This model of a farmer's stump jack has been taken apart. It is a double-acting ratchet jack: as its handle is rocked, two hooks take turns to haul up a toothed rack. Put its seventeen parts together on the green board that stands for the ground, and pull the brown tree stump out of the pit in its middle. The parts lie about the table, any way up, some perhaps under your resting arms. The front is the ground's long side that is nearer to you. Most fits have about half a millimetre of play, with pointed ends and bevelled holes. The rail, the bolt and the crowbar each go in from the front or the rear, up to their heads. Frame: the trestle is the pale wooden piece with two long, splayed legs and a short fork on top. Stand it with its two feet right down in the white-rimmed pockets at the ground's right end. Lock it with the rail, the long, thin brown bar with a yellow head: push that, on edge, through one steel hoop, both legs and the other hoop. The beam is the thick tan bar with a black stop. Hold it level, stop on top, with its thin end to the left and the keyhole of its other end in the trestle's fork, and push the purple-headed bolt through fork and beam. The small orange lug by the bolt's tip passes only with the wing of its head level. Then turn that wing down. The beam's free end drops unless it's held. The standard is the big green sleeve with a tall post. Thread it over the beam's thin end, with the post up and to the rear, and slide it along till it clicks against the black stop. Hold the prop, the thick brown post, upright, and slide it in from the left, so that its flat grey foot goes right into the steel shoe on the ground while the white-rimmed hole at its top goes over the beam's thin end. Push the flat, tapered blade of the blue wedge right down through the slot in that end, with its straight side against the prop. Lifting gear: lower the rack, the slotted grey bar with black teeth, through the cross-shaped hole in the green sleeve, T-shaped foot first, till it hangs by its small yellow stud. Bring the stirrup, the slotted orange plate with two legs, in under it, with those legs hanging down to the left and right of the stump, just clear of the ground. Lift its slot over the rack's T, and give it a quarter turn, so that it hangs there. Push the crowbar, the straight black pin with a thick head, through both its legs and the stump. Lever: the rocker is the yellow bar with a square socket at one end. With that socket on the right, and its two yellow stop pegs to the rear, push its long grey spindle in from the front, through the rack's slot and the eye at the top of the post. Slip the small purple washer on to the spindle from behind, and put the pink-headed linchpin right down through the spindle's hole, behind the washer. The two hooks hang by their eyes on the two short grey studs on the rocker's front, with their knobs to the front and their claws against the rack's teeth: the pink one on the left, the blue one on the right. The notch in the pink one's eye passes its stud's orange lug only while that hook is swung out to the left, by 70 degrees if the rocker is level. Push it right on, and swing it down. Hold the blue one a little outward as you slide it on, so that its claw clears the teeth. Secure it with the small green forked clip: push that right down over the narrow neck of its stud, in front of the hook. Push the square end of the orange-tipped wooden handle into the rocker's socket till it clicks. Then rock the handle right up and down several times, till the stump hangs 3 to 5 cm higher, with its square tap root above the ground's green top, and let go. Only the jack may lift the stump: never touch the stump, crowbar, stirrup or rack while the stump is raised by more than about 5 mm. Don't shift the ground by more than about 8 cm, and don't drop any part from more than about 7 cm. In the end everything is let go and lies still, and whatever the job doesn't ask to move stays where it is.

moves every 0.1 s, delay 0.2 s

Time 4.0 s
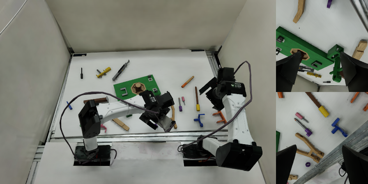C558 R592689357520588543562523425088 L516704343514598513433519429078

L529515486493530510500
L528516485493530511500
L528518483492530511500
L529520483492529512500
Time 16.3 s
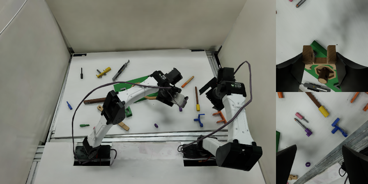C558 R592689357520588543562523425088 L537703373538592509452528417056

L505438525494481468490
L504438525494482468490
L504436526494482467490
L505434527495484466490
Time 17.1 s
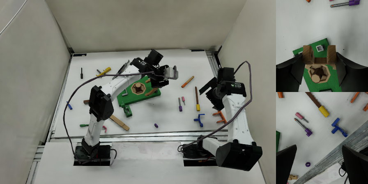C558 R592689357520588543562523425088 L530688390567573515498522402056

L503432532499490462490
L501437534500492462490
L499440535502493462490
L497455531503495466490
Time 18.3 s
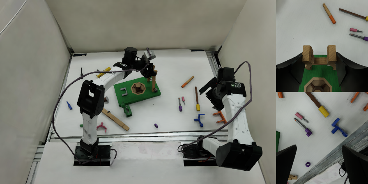C558 R592689357520588543562523425088 L520690411589537527531496405056

L506482505508502491490
L506482505508502492490
L505485505507501493490
L505488505506501494490
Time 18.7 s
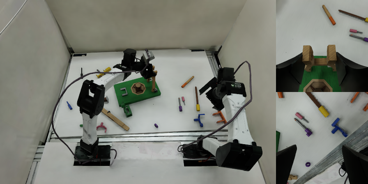C558 R592689357520588543562523425088 L520691411590534527530495405056

L505491505506500495490
L504494505505500496490
L504496505505500496490
L503496505504500496490
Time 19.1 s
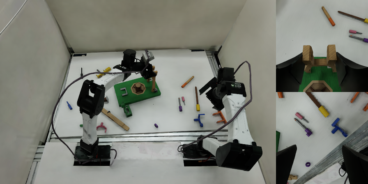C558 R592689357520588543562523425088 L521691410591532526529496404056

L503495505504499497490
L503495505504499497490
L502495505504499497490
L502495505504499497490
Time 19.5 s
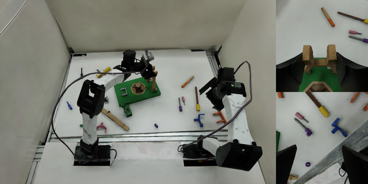C558 R592689357520588543562523425088 L521691410591531526529496404056

L502495505504499497490
L502495505503499498490
L502495505503499498490
L501495505503499499490
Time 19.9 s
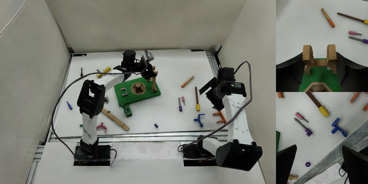C558 R592689357520588543562523425088 L521691410592530526529496404056

L501495505503499499490
L501495504
L501495501
L500495499
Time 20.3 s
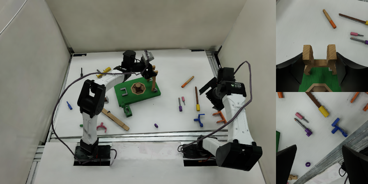C558 R592689357520588543562523425088 L521692412592528528530498405056

L500495498
L500495498
L500495498
L500495498
L500496498
L500496498
L501496498
L501496498
L502491498502502495490
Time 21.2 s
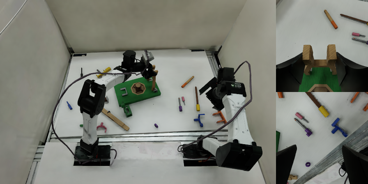C558 R592689357520588543562523425088 L521692412591528529530498405056

L504487498505503489490
L503490497505503489490
L500496497503502490490
L497498498501501492490
L496498499501501493490
L497499500500501495490
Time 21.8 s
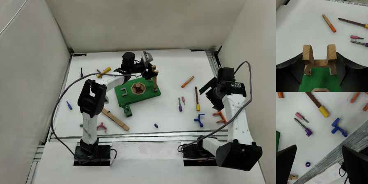C558 R592689357520588543562523425088 L522691411594521527528500404056

L498498499500500496490
hold
hold
L499502499
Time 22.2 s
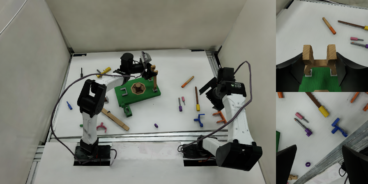C558 R592689357520588543562523425088 L522690412595517527527501404056

hold
hold
hold
hold
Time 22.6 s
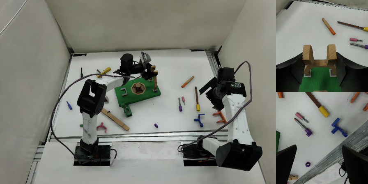C558 R592689357520588543562523425088 L522691411595516527527499404056

hold
hold
hold
L499501500
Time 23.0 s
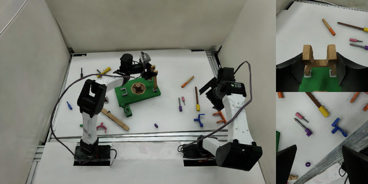C558 R592689357520588543562523425088 L521690412595516527528499404056

L499500501
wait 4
L500500501
L499501501
L500502501
L500503501
L500504501
L500505501501501500490
L500508501
L500511501
L501514501
L501515501
L501517501499500501490
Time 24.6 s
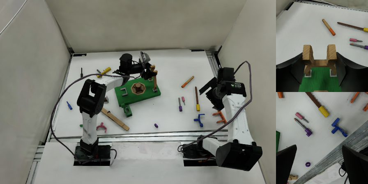C558 R592689357520588543562523425088 L521690411595515527527499404056

L501519501
L501518501
L501517501
L501516501
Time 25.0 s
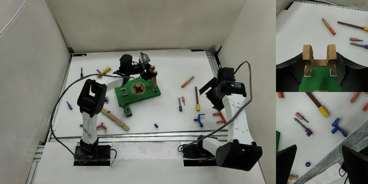C558 R592689357520588543562523425088 L521692411595515527527500404056

L501515501
L501514501
L500513500
L500510500
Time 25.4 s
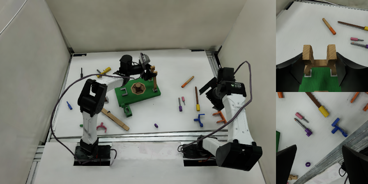C558 R592689357520588543562523425088 L521693412595515527527500404056

L500508499
L501506499
hold
hold
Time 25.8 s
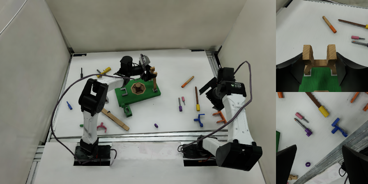C558 R592689357520588543562523425088 L521695412595515527527499404056

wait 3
R501506503497493498460 L500499499499500500523
R501511505494487497460 L500498499500500500523
R502520509489481496464 L500499499499501500522
R501526512487478497492 L501498498
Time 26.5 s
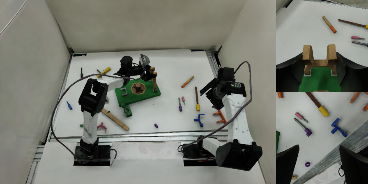C558 R592689357519589542565521426050 L521696412595516527527499404076

R501528514486476497495 L496492497
R501527515487475498500 L491486496
R501526515488474499500 L486481494
R501525516489474500500 L482473494501501499500
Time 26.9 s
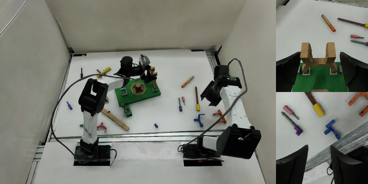C558 R593699360515595529578507438043 L521697411595517526527497404078

R501524517490473501500 L476456498505499498500
R501524518490473502500 L474442500509498496500
R501522517491475503500 L468446492509495496500
R500520516492477503500 L464456482508493496500
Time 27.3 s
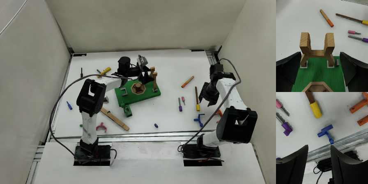C558 R593709363509598516590499457043 L515695410595519526528494404078

R500516514494480503500 L465468477505492497500
R500515515496483503500 L466472477505490497500
R499516517497484503500 L466472479506488497500
R499517518497486503500 L463475478506487497500
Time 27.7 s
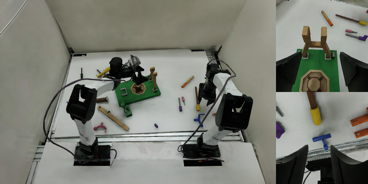C558 R594716366504600507597498474043 L505690402593518531533495406078

R498513515498489503500 L471474486506489496500
R497513508498491503500 L471475487506489496500
R495514501498493503500 L470478485505488496500
R495518497497494503500 L464483478503487497500
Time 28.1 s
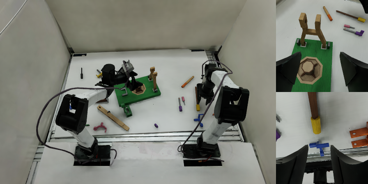C558 R594722370502600503599498484043 L496688394590518539540496409078

R494518495496496503500 L471479485504489497500
R494515493496497503500 L471478485504489497500
R494509495497498502500 L470485483502489497500
R494505496498498502500 L464494475499487498500
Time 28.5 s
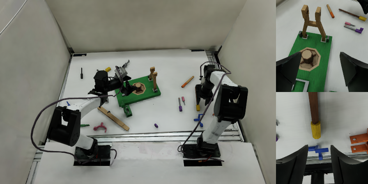C558 R594725370501600502599499486043 L488686386587516547548497412078

R495504496498498502500 L471491481500489498500
R494504495498498502500 L472489480500490498500
R494504495498498502500 L471493479499490498500
R495503495498498502500 L465499473497489498500
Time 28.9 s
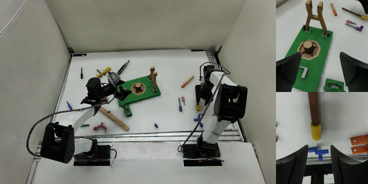C558 R594726370501600502599499487043 L479685378583515554555497416078

R496502497 L472497478497490498500
R497501498 L474493479499491498500
R499501498 L476494480499492498500
R499501498 L473496479499491498500
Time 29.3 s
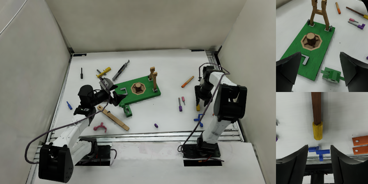C558 R593726369500600502599501488043 L470684370578515561562497422078

L477494480500493497500
L485496485499496498500
L488497488499496498500
L489498492498496498500
